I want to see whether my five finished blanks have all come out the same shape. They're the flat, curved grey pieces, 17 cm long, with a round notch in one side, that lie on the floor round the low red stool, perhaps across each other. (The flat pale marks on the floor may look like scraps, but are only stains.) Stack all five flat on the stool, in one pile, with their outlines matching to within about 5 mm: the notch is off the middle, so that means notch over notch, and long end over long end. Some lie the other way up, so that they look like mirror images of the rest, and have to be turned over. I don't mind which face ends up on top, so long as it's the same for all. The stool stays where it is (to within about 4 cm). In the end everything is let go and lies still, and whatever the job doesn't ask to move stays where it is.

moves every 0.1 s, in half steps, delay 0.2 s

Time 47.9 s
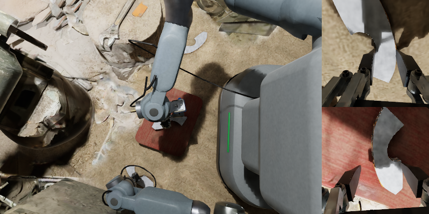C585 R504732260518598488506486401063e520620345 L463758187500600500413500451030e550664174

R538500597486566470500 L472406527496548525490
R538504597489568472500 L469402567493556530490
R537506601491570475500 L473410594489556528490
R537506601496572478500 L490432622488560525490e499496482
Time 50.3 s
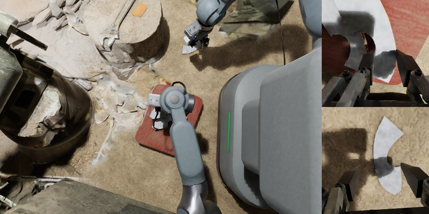C585 R540748348501600499442501582063e573594379 L510733269503600504514496599030e529656179

R501500504
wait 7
R500522500500502500484 L506506466496500503490
R500546498500502500484 L510512435495502505490
R503550495502500498489 L515530428492502503490e487480441
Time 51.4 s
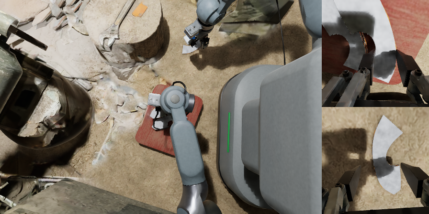C585 R539751349500600499443501582055e571597379 L510733266501600503515497599030e528655175

R506540499 L515536446e476476456
R502528502 L502532469
R502522500 L499530482
R502512498 L501518496e486490501
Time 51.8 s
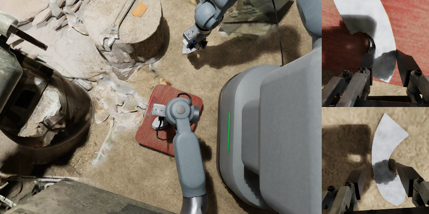C585 R540758348501600500443501582049e569601378 L512739257500600501516499599030e527653169

R504506497 L503508495e486490501
L497500496
R501502496 L499502496
R501502496 L499502496
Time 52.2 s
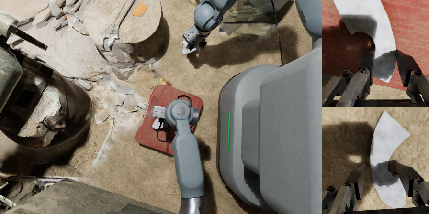C585 R540759349501600500443501582049e568603377 L512741257500600501516499599030e525651168

R501502496 L499502496
R501502496
R501502496
R501500496
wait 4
R500500500500500500460 L500498500500500502520
R500500500500500500460 L500498500500500502520
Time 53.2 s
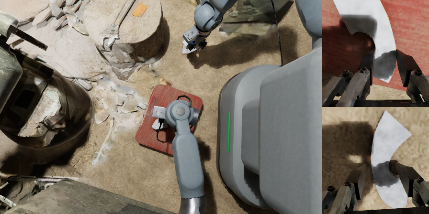C585 R540759348501600500443501582043e568603377 L512741257500600501515500599031e525651168

R500500500500500500463 L500488500500502500518e474482501
R500500500500500500473 L500480500500502500506e463474499
R500500500500500500473 L487460494495498507500
R500500500500500500473 L486444490492492510500
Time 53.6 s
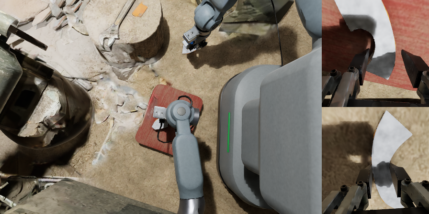C585 R540759348501600500443501582028e568603377 L512739257500600501516500599049e522649168

R500482500 L483442495490490512500e460472515
R500462500 L477448498490488514500e420436529
R496430499485476509490 L470454491489490516500
R490410492470452516490 L464456482485492517500
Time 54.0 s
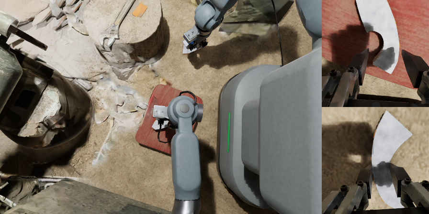C585 R541756348502600500443501582028e571598378 L509729254493599492506508600049e513641171

R495404485468442516490 L465454478483490517500e408388555
R488408466468436516490 L455450474481490520500
R475428440470434516490 L451450464481492520500
R465446429475434517490 L454452458483494517500
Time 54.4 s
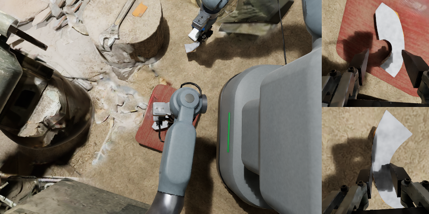C585 R539736342496596473411509544028e578586380 L502719249482596478494521598049e496620180

R461468411477430516490 L458454451484500513500
R461486408481430516490 L462456448486502511500e474420511
R458494406485430517490 L471464442491506506500
R458498412489428518490 L475470440494512501500
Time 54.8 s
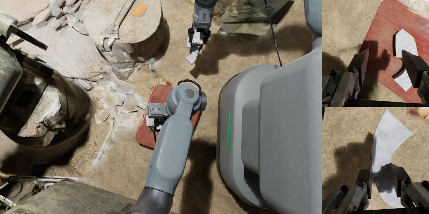C585 R533730324504591458400502493028e575588380 L494710238475591468490530595049e489604182

R459498412495428517490 L487480429499518492500
R459498410497428519490 L494486432504522487500
R460494406500426520490 L504496430511522482500
R463496407504426520490e438562473 L509504435514522479500e524452388
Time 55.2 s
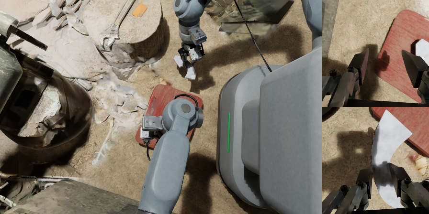C585 R527731309514591460415491449028e565597378 L491707226476592471502531595049e489595171

R462494405508428521490e435564467 L515510440518518476500e534460388
R464496405510430523490 L521514447520516476500
R468494404515430526490 L524516451522506478500
R467494408517432527490 L525516457525498479500
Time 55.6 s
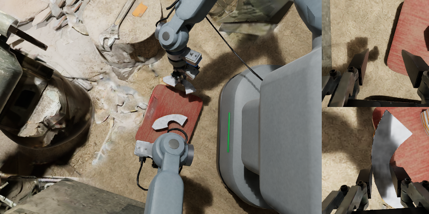C585 R519731290517596479461487409028e548611369 L494709214491599489520513597049e497588146

R471494410519434525490 L512508465518494487500e557506421
R473496418521438527490 L503502471509492492500e541510448
R481498438514456520490 L503500493506496497500
R492498459508472511490
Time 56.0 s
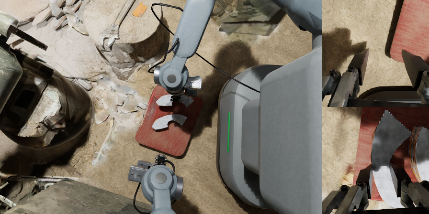C585 R513731275504600497503497400028e535619359 L496711207499600499517501598049e504587133

R492500487507486507490 L502502502
R497500492
hold
hold
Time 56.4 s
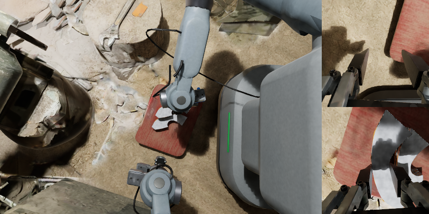C585 R513731270500600501515501401028e528623352 L496711207499600500517500599049e506587131

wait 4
R488506470
R478512437
R479522431
R482532448
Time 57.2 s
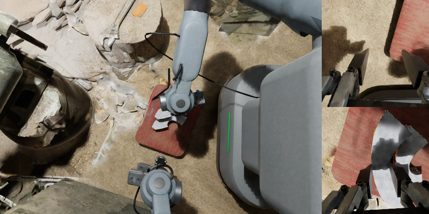C585 R510732261499600501516501401028e525626346 L496711207500600500517500599049e506587131

R492534477
R499530492e489502486
R501520504e493496495
R500506502
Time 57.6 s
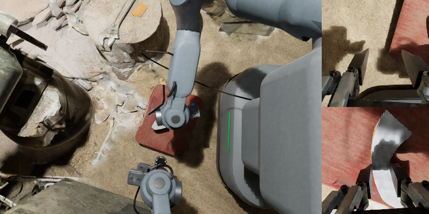C585 R508738257499600501516502401028e521629339 L496711207500600500517500599049e506587131

hold
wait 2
R500498500498502500523
R500498500498502500523
R500486500500500498520
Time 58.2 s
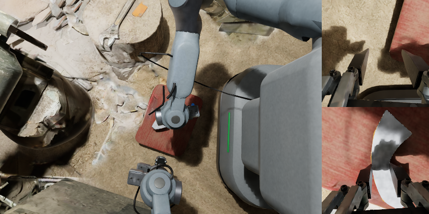C585 R508738257499600501515501401029e521629339 L496711207500600500517500599049e506587131

R500472500500500498507
R496448501
R500434502
R499442496e477460510
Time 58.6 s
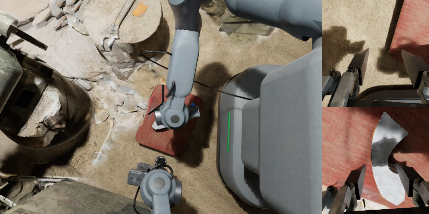C585 R509733257500600501515501401049e520627340 L496711207500600500517500599049e506587131

R503456495e474462505
R500476502
R502492500
hold
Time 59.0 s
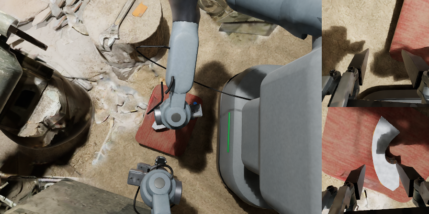C585 R509724256500600500515501401049e517622342 L496711207500600500517500599049e506587131

R503502504
hold
hold
hold
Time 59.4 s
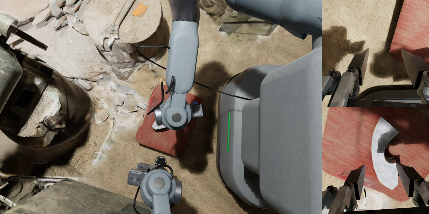C585 R509724256500600501515501401049e517621342 L496711207500600500517500599049e506587131

hold
hold
hold
hold
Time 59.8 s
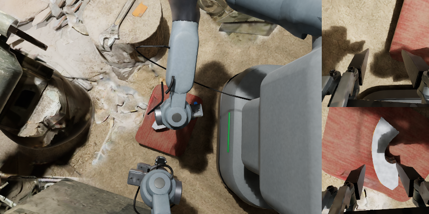C585 R509724256500600501515501401049e517621342 L496711207500600500517500599049e506587131

hold
hold
hold
hold
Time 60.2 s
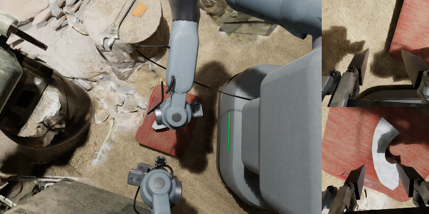C585 R509724256500600501515501401049e517621342 L496711207500600500517500599049e506587131

done
